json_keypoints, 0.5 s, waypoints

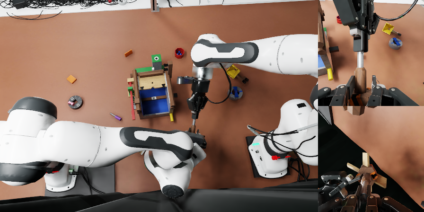R 124 -143 238, -80 18 -57, 29 -72 -63, 13. L 60 -131 213, 68 -35 -64, -33 -93 16, 34. Camera -165 28 1171, 35 -1 -94, -6 -100 -1
{"right": {"points": [221.1, -164.0, 306.2, 119.8, -131.0, 248.6, 129.2, -154.8, 227.7]}, "left": {"points": [-21.8, -88.8, 289.7, 51.2, -156.4, 217.3, 69.0, -106.0, 208.5]}}

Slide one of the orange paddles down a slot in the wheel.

{"right": {"points": [222.0, -164.8, 306.2, 122.6, -136.1, 244.7, 128.3, -150.7, 231.9]}, "left": {"points": [-54.0, -67.4, 326.1, 20.6, -132.6, 253.2, 37.3, -81.9, 245.0]}}
